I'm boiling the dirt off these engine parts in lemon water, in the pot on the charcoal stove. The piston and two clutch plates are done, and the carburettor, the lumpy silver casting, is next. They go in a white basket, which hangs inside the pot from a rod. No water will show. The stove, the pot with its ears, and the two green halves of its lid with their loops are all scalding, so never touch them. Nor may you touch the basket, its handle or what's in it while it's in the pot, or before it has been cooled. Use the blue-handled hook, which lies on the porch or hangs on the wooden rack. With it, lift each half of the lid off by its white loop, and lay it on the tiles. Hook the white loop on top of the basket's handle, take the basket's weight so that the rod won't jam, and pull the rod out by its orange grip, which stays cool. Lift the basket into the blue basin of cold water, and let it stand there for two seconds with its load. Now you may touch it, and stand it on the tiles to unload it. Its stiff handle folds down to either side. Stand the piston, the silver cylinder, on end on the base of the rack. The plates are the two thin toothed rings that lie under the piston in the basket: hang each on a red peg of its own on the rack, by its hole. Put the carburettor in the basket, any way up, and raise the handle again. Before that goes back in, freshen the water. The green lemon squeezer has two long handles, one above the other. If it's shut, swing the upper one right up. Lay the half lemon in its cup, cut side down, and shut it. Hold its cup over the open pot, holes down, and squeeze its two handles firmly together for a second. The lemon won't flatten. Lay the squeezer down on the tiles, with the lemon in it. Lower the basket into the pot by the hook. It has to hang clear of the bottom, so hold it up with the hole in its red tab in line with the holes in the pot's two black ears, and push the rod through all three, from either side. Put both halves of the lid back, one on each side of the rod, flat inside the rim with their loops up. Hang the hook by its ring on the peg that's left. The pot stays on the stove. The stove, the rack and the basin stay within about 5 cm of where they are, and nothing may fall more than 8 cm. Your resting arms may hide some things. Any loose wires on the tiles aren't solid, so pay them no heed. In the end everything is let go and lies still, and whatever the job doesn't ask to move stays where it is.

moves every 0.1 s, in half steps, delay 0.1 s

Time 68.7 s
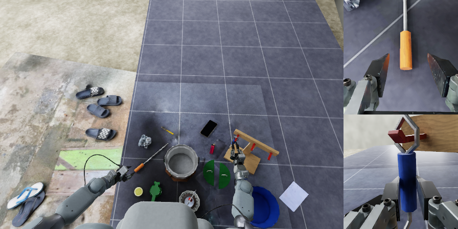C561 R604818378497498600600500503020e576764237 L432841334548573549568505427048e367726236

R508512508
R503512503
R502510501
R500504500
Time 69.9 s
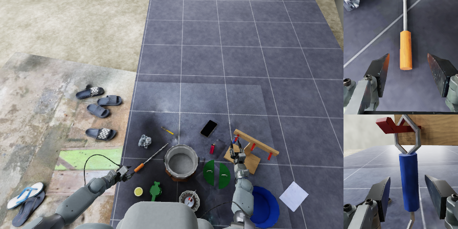C561 R605821380497498600600500503044e576764242 L432841334548573549568505427048e367726236

hold
R502500491
R502500483
R502502458
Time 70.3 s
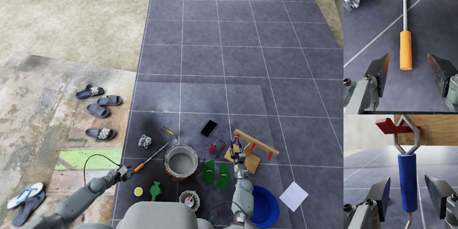C561 R605821379497497600600500503044e576764241 L432841334548573549568505427048e367726236

R502502440
R502504432
R503502434
R502500450
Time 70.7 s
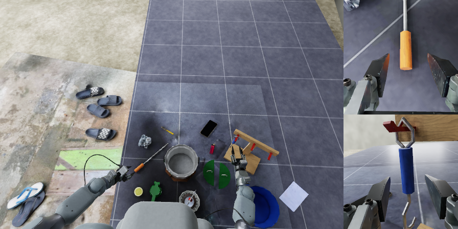C561 R606821368497497600600500503044e575765231 L432841334548573549568505427048e367726236

R500500467e487502470
R501496485e487504489
R501498496
hold
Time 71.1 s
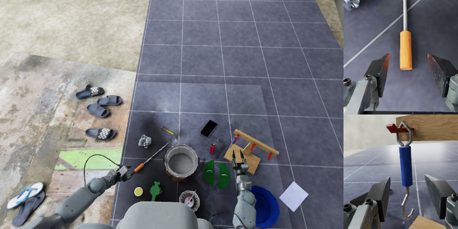C561 R606821363497497600600500503044e574765226 L432841334548573549568505427048e367726236

hold
hold
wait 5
R489498490494498501526
R479494482489498505526
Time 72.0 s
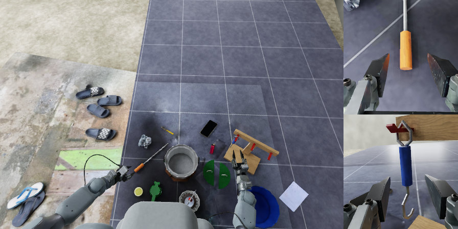C561 R606821362497498600600500503048e573764224 L432841334548573549568505427048e367726236

R453482460478494511518
R431472443471490515505
R410456425463488519500
R398450418458488522500
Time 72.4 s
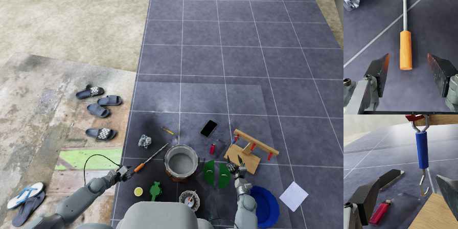C561 R596821352492518598599511506069e573761206 L432841334548573549568505427048e367726236

R391444415458486522500e524432385
R393444415458486522500e531432408
R389450415456484521500
R389452414453486519500
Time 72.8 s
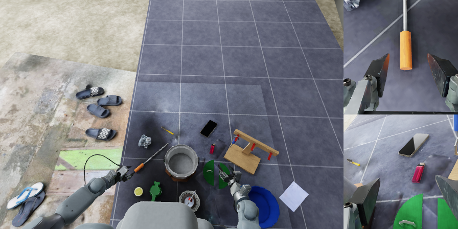C561 R576815333479547586595531506069e576749185 L432841334548573549568505427048e367726236

R417458436464490511500
R437466453476490504500e539466482
R449476459478492503500e550466492
R444484454476490502500
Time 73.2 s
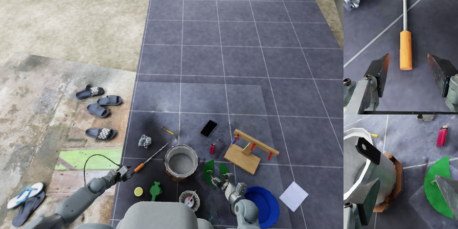C561 R560809320470565569592540503069e581741179 L432841334548573549568505427048e367726236

R443484458477490497500
R447486457476488493500e629430541
R444488454475486492500e627432560
R446488455477488491500
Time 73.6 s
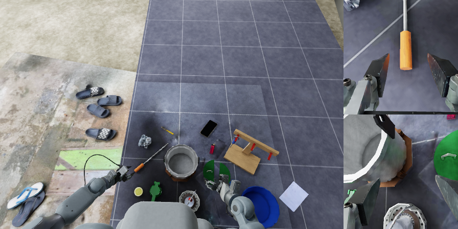C561 R551807310468577555592538501069e599732183 L432841334548573549568505427048e367726236

R448488463479486489500
R454488470482486484500e574476593
R460490472483486481500e564484602
R458490469483486481500
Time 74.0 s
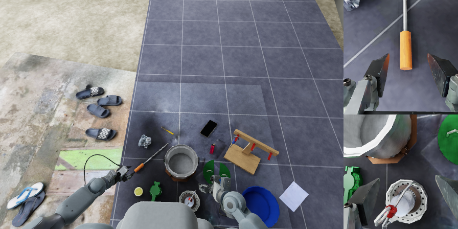C561 R543805302473588539596529502069e615725199 L432841334548573549568505427048e367726236

R463492476485482481500
R465492482490480482500e526508607
R475496483491480480500
R473498480489482480500
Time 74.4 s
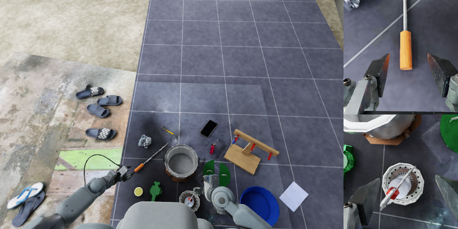C561 R537805296482595526598516511069e620727218 L432841334548573549568505427048e367726236

R473496484490480482500e500514605
R476496487492476483500e503496608
R485500489492474483500
R485502487492476483500
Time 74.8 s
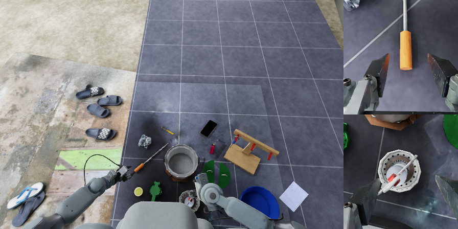C561 R533804292491598517597505525069e620729238 L432841334548573549568505427048e367726236

R485502489493474487500
R487500489493472489500e503458600
R496502491495472489500
R496502491495472489500
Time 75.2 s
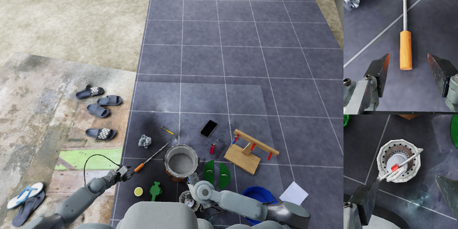C561 R530804288497599511591499542069e619725256 L432841334548573549568505427048e367726236

R493502489494470491500e493434598
R497502495494470493500e491416601
R501502498497472495500
R501502496497472495500
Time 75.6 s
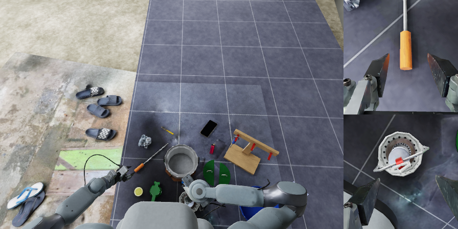C561 R528804286499600506580497560069e617712275 L432841334548573549568505427048e367726236

R500504492495464495500e461388602
R501504494493458496500e443364612
R511502502497468495500
R512502505499482496500
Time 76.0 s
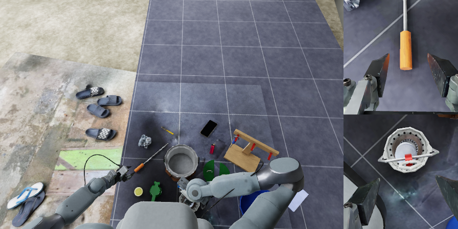C561 R526805283499600501562500579069e610694292 L432841334548573549568505427048e367726236

R506502501500492498500e484468520
R505500505e489478513
R505500505
hold
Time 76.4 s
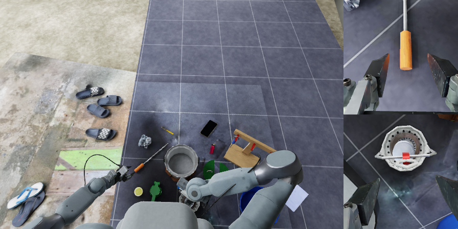C561 R527805283500600501557499582069e606687297 L432841334548573549568505427048e367726236

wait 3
R500514502
R500528502
R503558497e471510523
R503580497e460518532
